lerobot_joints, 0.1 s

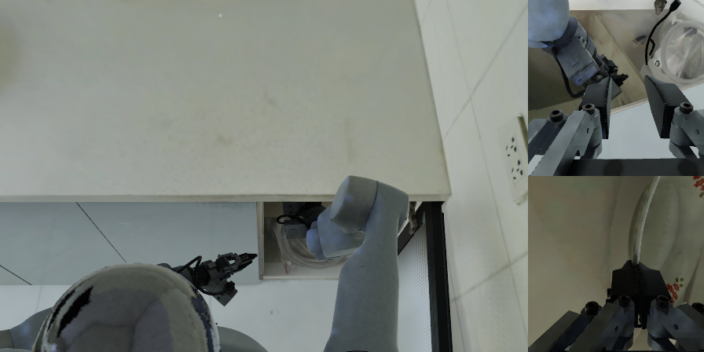R joints -171 -78 44 61 63 -6 41, 622 -209 30, 80 11 -59, 59 9 80, 4. L joints 47 -46 38 -107 61 0 12, 352 -63 163, 44 -74 -50, -25 43 -87, 30. Camera -17 -101 1327, 46 1 -89, 2 -100 0
{"right_j1.pos": -170.5, "right_j2.pos": -77.6, "right_j3.pos": 44.2, "right_j4.pos": 61.5, "right_j5.pos": 63.0, "right_j6.pos": -5.5, "right_j7.pos": 40.6, "right_grip.pos": 4, "left_j1.pos": 46.9, "left_j2.pos": -46.2, "left_j3.pos": 38.2, "left_j4.pos": -107.1, "left_j5.pos": 60.6, "left_j6.pos": -0.1, "left_j7.pos": 11.9, "left_grip.pos": 30}

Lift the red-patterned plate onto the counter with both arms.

{"right_j1.pos": -168.9, "right_j2.pos": -76.1, "right_j3.pos": 42.3, "right_j4.pos": 67.2, "right_j5.pos": 60.6, "right_j6.pos": -5.1, "right_j7.pos": 43.2, "right_grip.pos": 0, "left_j1.pos": 46.9, "left_j2.pos": -46.2, "left_j3.pos": 38.2, "left_j4.pos": -107.1, "left_j5.pos": 60.6, "left_j6.pos": -0.1, "left_j7.pos": 11.9, "left_grip.pos": 31}
